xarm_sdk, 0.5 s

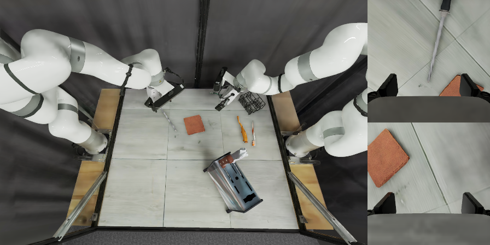R 222 -132 82, -10 40 -91, 89 -38 -26, 89. L 172 180 140, -15 -7 -99, 70 -71 -5, 89. Camera -276 66 880, 43 0 -90, 1 -100 0
right.set_servo_cartesian([222.2, -132.0, 81.8, -163.9, -18.8, 61.6])
right.set_gripper_position(850)
left.set_servo_cartesian([172.1, 180.4, 140.3, -177.1, 8.9, 44.9])
left.set_gripper_position(850)

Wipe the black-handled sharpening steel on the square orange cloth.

left.set_servo_cartesian([244.6, 215.5, 71.1, -179.3, 7.3, 37.3])
